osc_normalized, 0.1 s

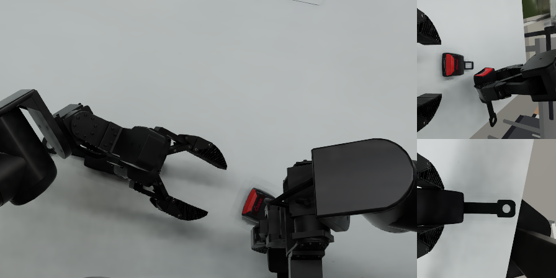R 162 -111 67, -21 -4 -98, -21 98 0, 50. L 223 19 73, -16 -83 -54, -98 19 1, 71. Camera 160 9 970, 15 3 -99, 21 -98 0

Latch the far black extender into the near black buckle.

[0.018, -0.039, -0.001, -0.001, -0.009, 0.108, 0.85, -0.002, -0.021, -0.002, 0.000, 0.000, 0.000, -0.36]
